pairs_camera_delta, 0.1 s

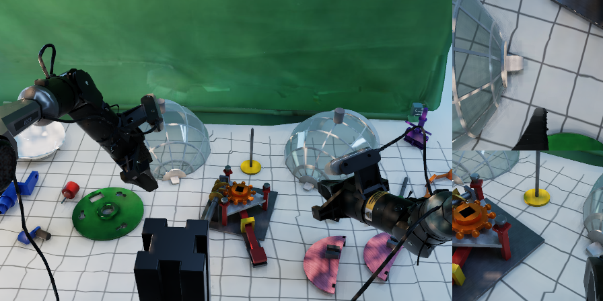R 176 65 883, -43 -19 88, 88 -31 37, 0. L -142 38 925, 45 59 67, 27 62 -73, 62. Camera 718, 0 -77 -64

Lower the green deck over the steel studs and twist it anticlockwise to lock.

R: position x=+0 y=+0 z=+0 | L: position x=-71 y=+13 z=-3 rotation rx=-0.1 ry=+1.1 rz=+0.1 grip=+1
